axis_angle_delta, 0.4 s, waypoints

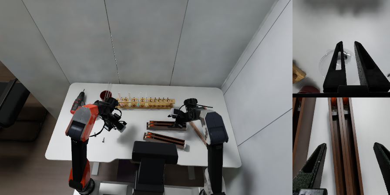R 386 -116 82, 6 73 -68, 100 -5 4, 64. L 323 212 68, 0 -22 -98, -84 53 -12, 15. Camera -92 4 1042, 56 3 -83, 8 -100 1

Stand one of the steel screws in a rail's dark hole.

right position: -2.7 0.8 1.5; rotation: 1.00 0.00 -0.08 19.8; gripper: 6.5
left position: -2.6 10.3 -0.4; rotation: 0.53 -0.33 -0.78 27.4; gripper: 1.6
